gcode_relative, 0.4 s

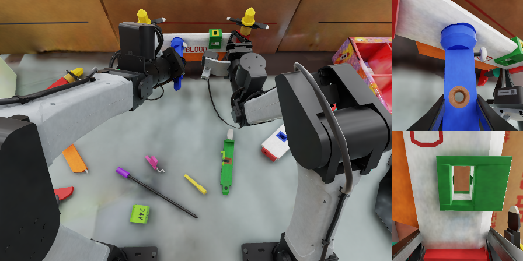R 564 -116 139, 100 6 1, -1 0 100, 62. L 486 46 142, 73 -41 -54, -1 -81 59, 30. Camera 80 6 553, 43 -1 -90, -3 -100 0

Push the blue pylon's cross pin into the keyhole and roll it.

T1 G91 G1 X0.1 Y0.2 Z0.0 A0.0 B0.0 C0.6 S21.6
T2 G91 G1 X-0.3 Y-0.1 Z0.4 A-12.4 B-0.2 C-0.2 S0.0
